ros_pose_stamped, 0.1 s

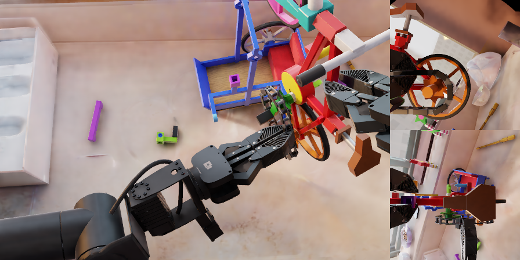R 398 -153 387, 61 35 -71, -49 87 1, 18. L 375 -106 250, 49 -87 -1, 74 43 -52, 8. Camera 159 0 909, 32 6 -94, 2 -100 -6
right_pose: {position: {x: 0.3978, y: -0.1528, z: 0.3871}, orientation: {x: -0.233, y: 0.895, z: 0.099, w: 0.368}}
right_gripper: {position: 0.0181}
left_pose: {position: {x: 0.3751, y: -0.1055, z: 0.2499}, orientation: {x: 0.178, y: 0.688, z: -0.506, w: 0.489}}
left_gripper: {position: 0.0081}

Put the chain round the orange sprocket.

right_pose: {position: {x: 0.3976, y: -0.1529, z: 0.3870}, orientation: {x: -0.233, y: 0.895, z: 0.099, w: 0.368}}
right_gripper: {position: 0.0000}
left_pose: {position: {x: 0.3751, y: -0.1073, z: 0.2511}, orientation: {x: 0.178, y: 0.687, z: -0.506, w: 0.490}}
left_gripper: {position: 0.0022}
